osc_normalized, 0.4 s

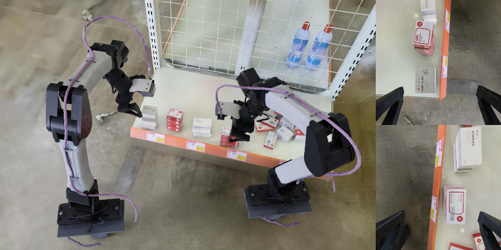R 207 -183 136, 9 36 -93, 97 -26 -1, 88. L 318 119 170, -14 -48 -87, -96 27 1, 89. Camera -377 32 1050, 56 -6 -83, -10 -99 0

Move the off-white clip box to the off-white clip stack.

[0.003, -0.001, -0.002, 0.003, -0.002, -0.003, -1.00, 0.001, 0.002, -0.003, 0.000, -0.001, 0.000, -1.00]
